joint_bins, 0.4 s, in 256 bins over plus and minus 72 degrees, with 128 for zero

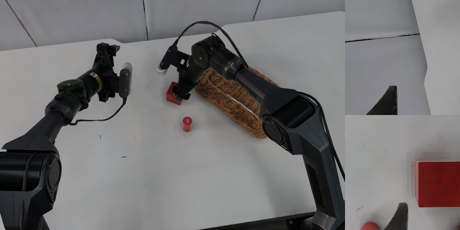R joints 26 136 -116 5 60 -32, 468 -47 95, 15 22 -96, 83 -55 0, 80. L joints -11 117 -75 88 -14 9, 528 144 160, 70 -39 -59, -56 21 -80, 99. Camera 17 61 917, 40 -7 -92, -17 -99 0

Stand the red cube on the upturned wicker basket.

129 139 123 128 121 128 201 128 128 128 128 128 128 254
